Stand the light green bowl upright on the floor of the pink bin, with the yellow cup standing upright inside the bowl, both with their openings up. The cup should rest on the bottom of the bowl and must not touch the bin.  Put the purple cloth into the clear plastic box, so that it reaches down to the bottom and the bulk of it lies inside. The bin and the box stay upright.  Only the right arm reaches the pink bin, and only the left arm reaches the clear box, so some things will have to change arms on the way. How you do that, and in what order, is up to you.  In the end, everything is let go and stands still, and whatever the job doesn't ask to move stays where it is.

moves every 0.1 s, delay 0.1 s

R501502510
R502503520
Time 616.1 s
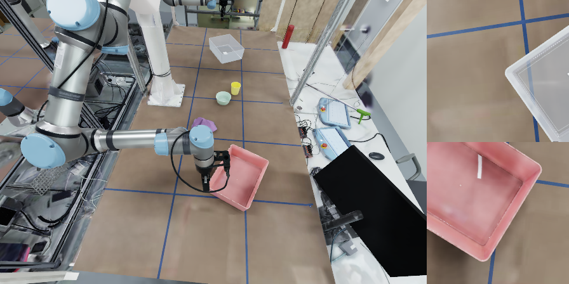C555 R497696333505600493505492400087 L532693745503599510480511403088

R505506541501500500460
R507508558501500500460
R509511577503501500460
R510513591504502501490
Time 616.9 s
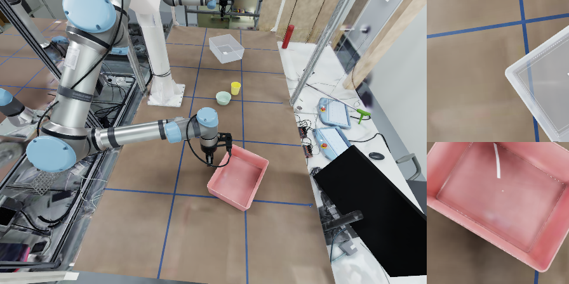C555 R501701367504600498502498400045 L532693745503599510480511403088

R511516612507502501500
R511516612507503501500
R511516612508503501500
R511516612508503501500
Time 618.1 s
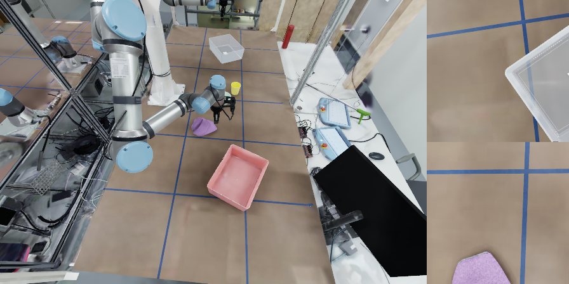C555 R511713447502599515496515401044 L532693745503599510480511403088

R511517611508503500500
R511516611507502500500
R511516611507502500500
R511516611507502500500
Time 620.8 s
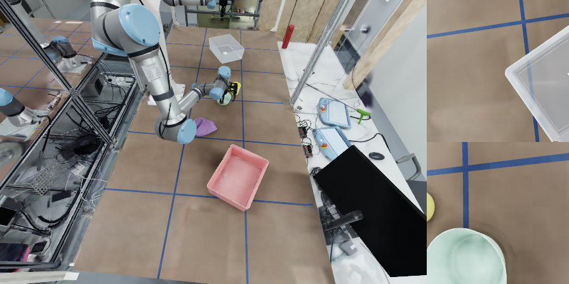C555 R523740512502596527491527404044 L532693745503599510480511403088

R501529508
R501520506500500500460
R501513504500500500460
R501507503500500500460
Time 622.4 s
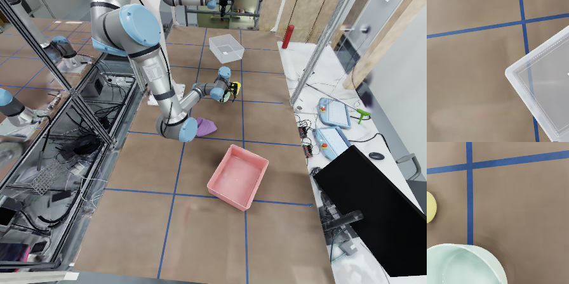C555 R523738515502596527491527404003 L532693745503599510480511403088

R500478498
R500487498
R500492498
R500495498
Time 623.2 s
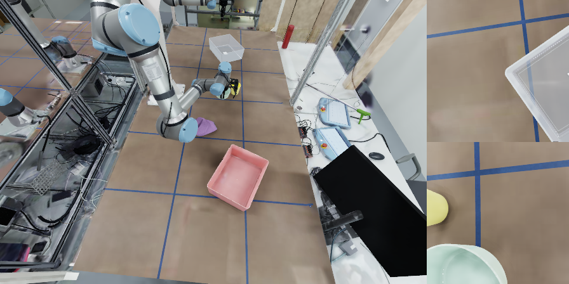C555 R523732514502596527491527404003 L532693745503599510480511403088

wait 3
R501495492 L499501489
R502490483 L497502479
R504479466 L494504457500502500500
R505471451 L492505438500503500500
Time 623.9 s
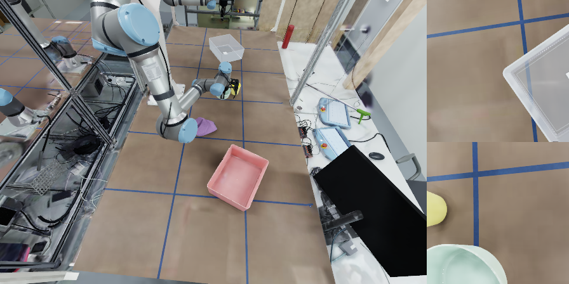C555 R523731511502596527491527404003 L531694742503599510480511403088

R507462435 L489507419499507499500
R508457423 L487508405499509499500
R509457413 L485509396499513499500
R510459408 L484510390498516499500
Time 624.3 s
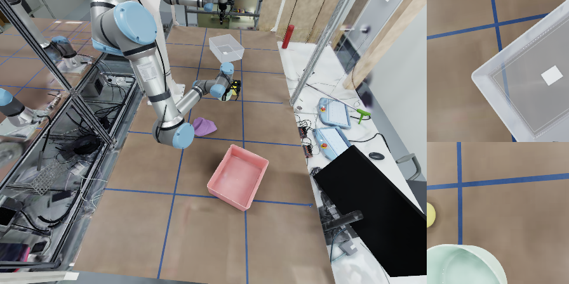C555 R525722495502596527491527404003 L529696723504599510475510404088

R511465403 L484510388498518498500
R511471400 L484510386498519498500
R511479398 L483510386498520498500
R511485396 L483510386497520499500
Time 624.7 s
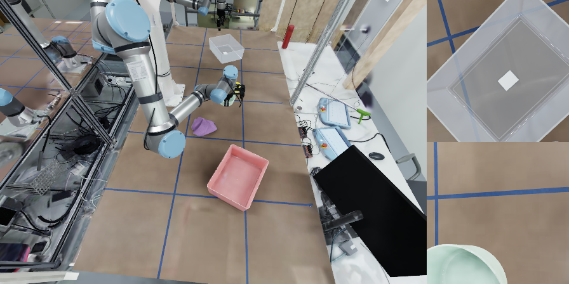C555 R528714471502596527491527404003 L525698696507599508461510409088

R511491396 L483509385497521499500
R511494396 L484509385497521499500
R511497395 L484509384497521499500
R512499394 L484509385497521499500
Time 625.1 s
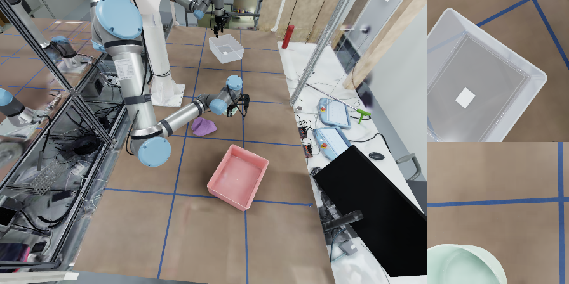C555 R530712446502596527491527404003 L521701668508600504445508417088

R512500394 L483510385497520499500
R512500394 L483510385497520499500
R512500394 L483510385497520499500
R511500394 L483509385497521499500
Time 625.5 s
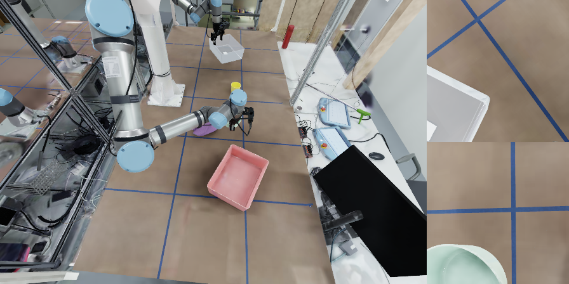C555 R533711421502596527491527404003 L517703641509600500432507427088

R511500394 L483509385497521499500
R511500394 L483509385497521499500
R511501394 L483510385497521500500
R511502393 L483510385497520500500
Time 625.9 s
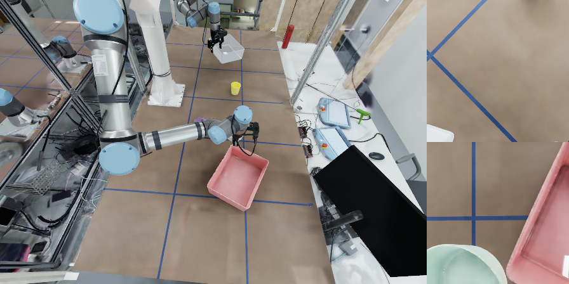C555 R536711395502596527492527404003 L513706613510599496420505440088

R511503394 L483510385497520500500
R511504394 L483510385498520500500
R511505400 L483510385498521500500
R511505408 L483510385498521500500
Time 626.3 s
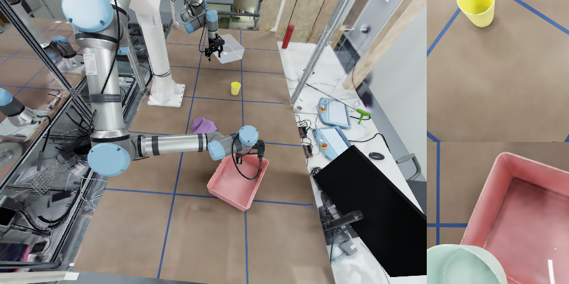C555 R538712370502596527491527404003 L509708586509599492411504454088

R509505424 L483510385497521500500
R507504439 L483510385497521501500
R505503459 L483509385497520501500
R503502475 L483509386498520501500
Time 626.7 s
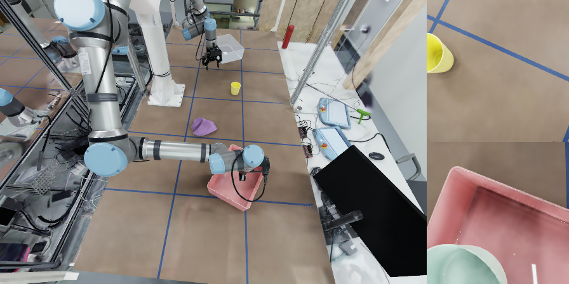C555 R540713352502596527491527404003 L505711559507599489405503470088

R502501487 L483509386498520501500
R501500494 L483509386498521501500
R501500498 L483509385498521501500
L483509385497521501500
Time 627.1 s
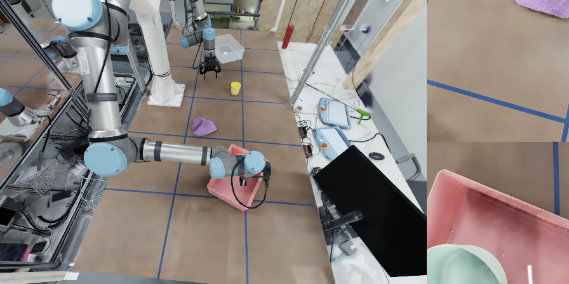C555 R540713349502596527491527404003 L500713531504599486401502486088

L484509385497521501500
L484509385497520501500
L483509385498518501500
L483509385498517501500
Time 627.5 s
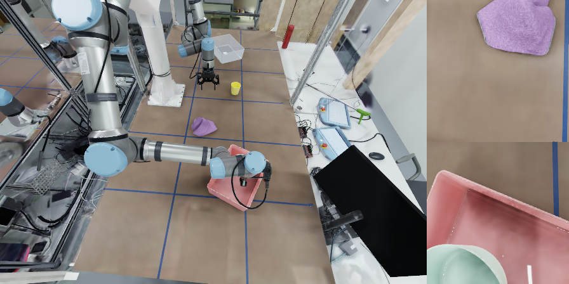C555 R540713349502596527491527404003 L497716504500599484400501503088

L484508392498513501500
L485507399499510501500
L487505418499507501500
L489504434500504500500
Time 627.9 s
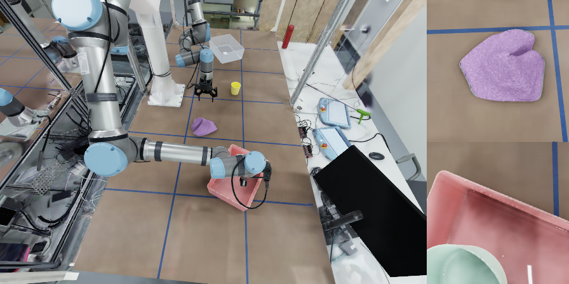C555 R540713349502596527491527404003 L493718479497598483401500514088

L493502456
L495501473
L497500485
L498500492
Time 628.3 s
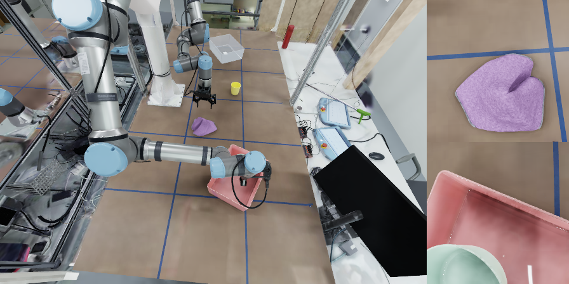C555 R540713349502596527491528404003 L491719469497599483401500516088

L499499496
L499499497
L499499498
hold
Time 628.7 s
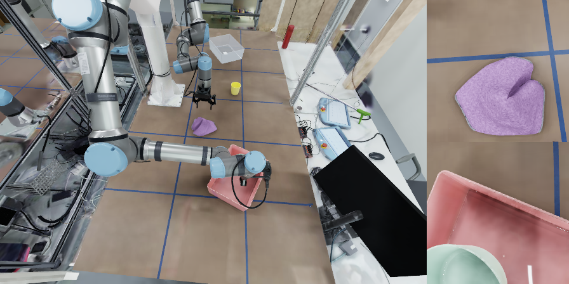C555 R540713349502596527491528404003 L491719468497599483401500516088

hold
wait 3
R498509499499501499497 L499508494498501501500
R496518500 L497516486497501501500
R493534500 L494532477495502502500
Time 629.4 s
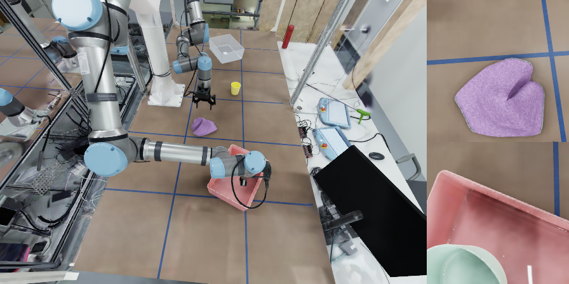C555 R540714349502596527491527404003 L491720467497598482401500516088

R490547500 L492544470493503502500
R490557500 L492553471494503501500
R492563500 L493558474496502501500
R494562500 L495551481
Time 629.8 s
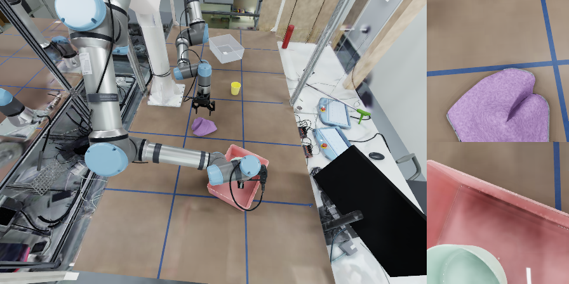C555 R538726349503596527491527404003 L489730460495597477402500518088

R496559500 L497543486
R499547501 L498533491
R500538501 L498526493
R500529501 L499522495
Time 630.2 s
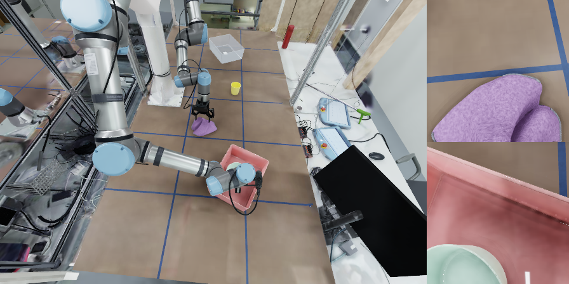C555 R537739348503596526491527404003 L488740457495597477402500519088

R500523501 L499520495
R501515501 L499514497500500500460
R501510502 L499511499500500500460
R501505502500500500527 L498507501500500500460
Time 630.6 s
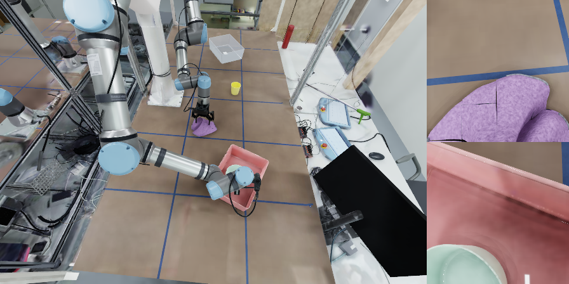C555 R537744348503596527491527404003 L488744455495597476402500519088

R501502502500500500527 L498504501
R501501501500500500527 L498504502501500501460
R501500501500500500527 L499504502501500501460
R501500501500500500514 L499503503501500501460
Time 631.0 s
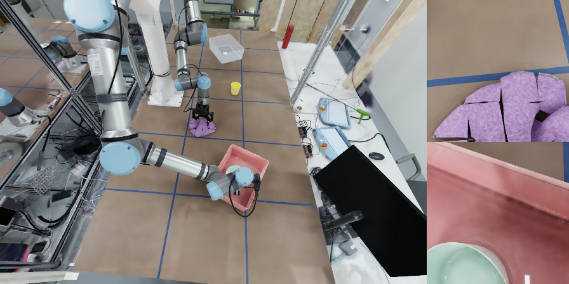C555 R537744349503596526491527404030 L488744455495597476402500519073

L499503502501500500460
L500502502
L500502503
L500497502
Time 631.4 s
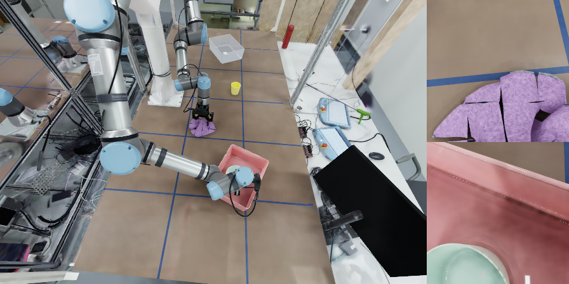C555 R537744349503596527491527404030 L488744455495597476402500519073

L500491502
L500483502
L500476503
L501466503
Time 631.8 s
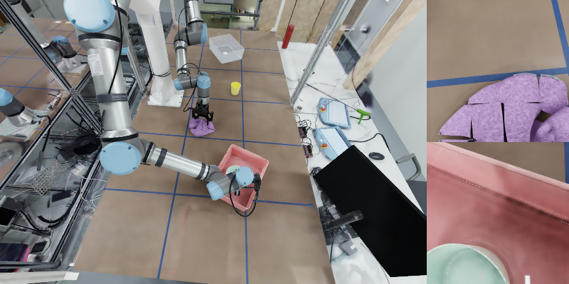C555 R537744349503596527491527404030 L487741455495597476402500519072

L501458503
L503459503
L503463503
L503474503
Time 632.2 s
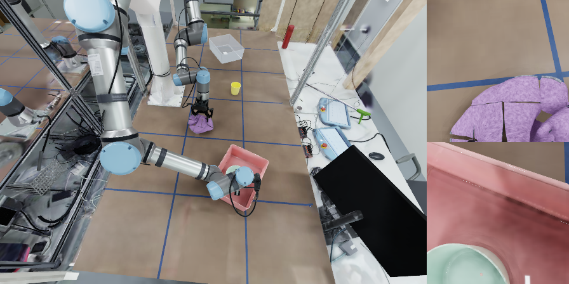C555 R537744349503596527491527404030 L487732455495597476402500519072

L503484503
L503492503
L503497503
L502500503
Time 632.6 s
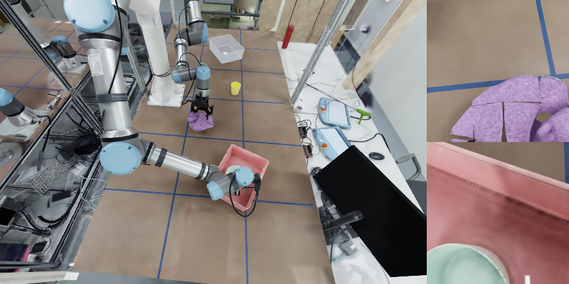C555 R537744349503596526491527404030 L487727455495597476402500519072

L502501502
L501502501
L500502500
hold
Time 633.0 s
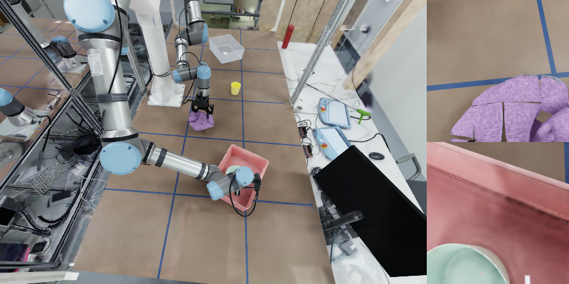C555 R537744349503596526491527404030 L488727456495597477402500519072

hold
hold
hold
hold
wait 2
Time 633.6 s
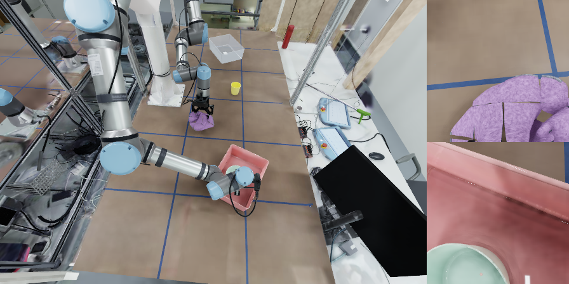C555 R537744349503596526491527404030 L488728456495597477402500519072

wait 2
R499490497 L501492507
R499480495 L503484516
R499462492 L506470533
R499447490 L510461549
R499434506 L514448564
R499426524 L515440574
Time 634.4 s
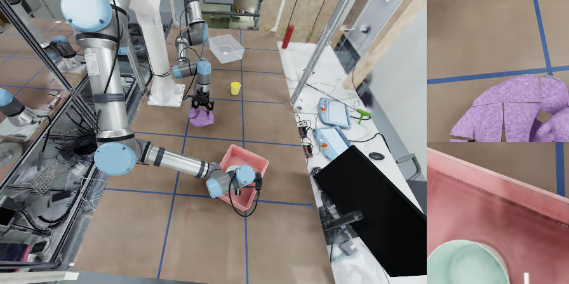C555 R537735347503596526491526404030 L489720463495597476402500519072

R500434551 L516439584
R500443573 L517440591
R500456590499500500500 L518449597
R500467600 L519457602
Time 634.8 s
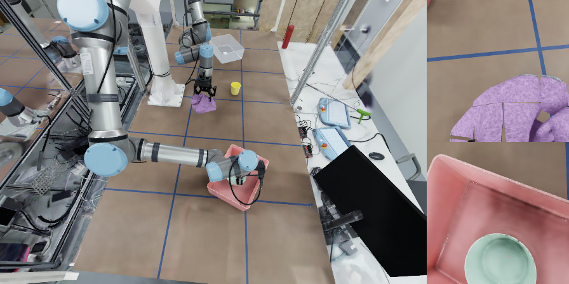C555 R538719359503596526491527404030 L493705482495597476402500519072

R500475606498500501500 L520469607
R500481608 L520478610
R500487610498499501510 L520487611
R501491612498499500510 L520493612
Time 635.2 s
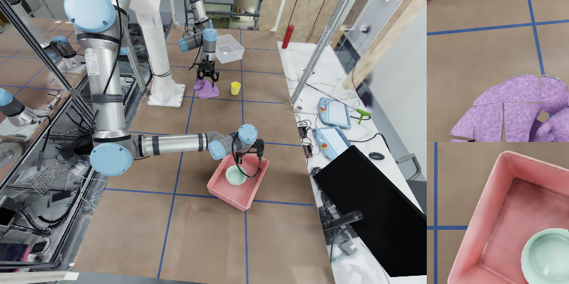C555 R538713384503597525491525404030 L497698507495597476402500519072

R501495612498499500510 L520496612
R501497613498500500509 L520498613
R501498613498500500500 L520499613
R501499613 L520499613
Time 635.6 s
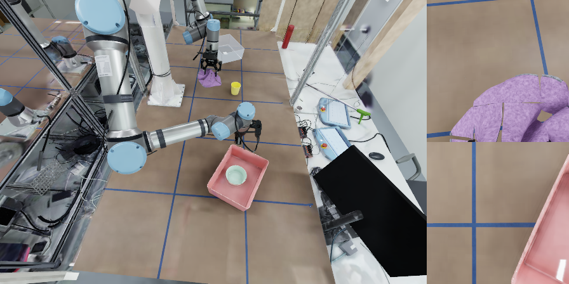C555 R539712411502597523491523403040 L502698534495597477402500519072

R500500613498500500500 L520499612
R500500613498500500500 L519499612
R500500613497500500500 L519499612
R500500613 L519499612
